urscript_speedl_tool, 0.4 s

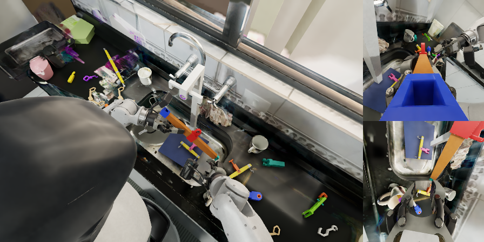R 112 796 197, -10 82 57, 45 -48 76, 39. L 2 750 343, 96 9 -28, -19 -51 -84, 20. Camera 931, 0 89 45, 100 0 0

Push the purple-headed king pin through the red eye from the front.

speedl(in_tool([-0.033, -0.027, -0.021, 0.47, -0.46, -0.12]), a=5) # right
rq_move(173) # right
speedl(in_tool([0.000, 0.000, 0.000, 0.00, 0.00, 0.00]), a=5) # left
rq_move(233) # left
